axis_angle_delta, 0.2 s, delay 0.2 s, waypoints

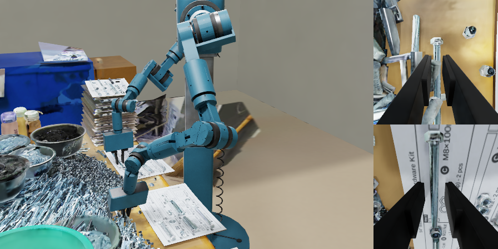R 390 -30 19, 0 0 -100, -90 -43 0, 22. L 307 440 16, 18 -40 -90, -91 -40 0, 12. Base. Camera 105 1784 873, -3 -94 -34, -100 3 0

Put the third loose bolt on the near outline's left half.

right position: -0.1 0.2 1.7; rotation: -0.04 -0.01 -1.00 0.9; gripper: 2.0
left position: 0.0 -0.1 1.5; rotation: 0.21 0.21 0.96 1.0; gripper: 0.0
base: 0.0 0.0 -0.1
